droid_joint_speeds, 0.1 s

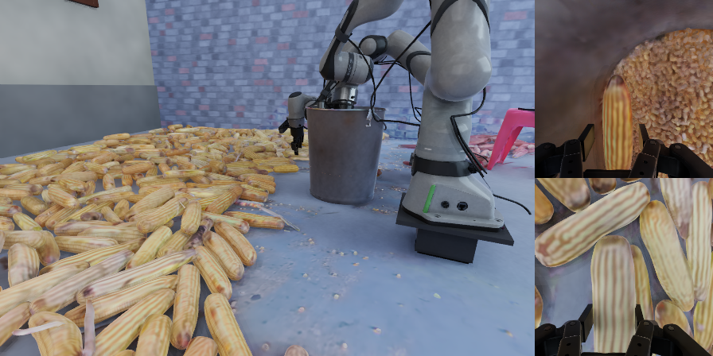R joints -6 50 2 -94 -37 143 27, 681 -423 63, 6 -34 -94, -4 -94 34, 49. L joints 6 5 -49 -143 23 131 -63, 323 80 203, 0 31 -95, 2 -95 -31, 55. Camera 55 1175 429, 44 -85 -30, -89 -46 0

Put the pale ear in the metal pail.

[-0.03, -0.34, 0.08, -0.21, 0.07, -0.13, -0.08, 0.90, -0.12, -0.66, 0.16, 0.21, -0.65, -0.59, 0.62, 0.38]
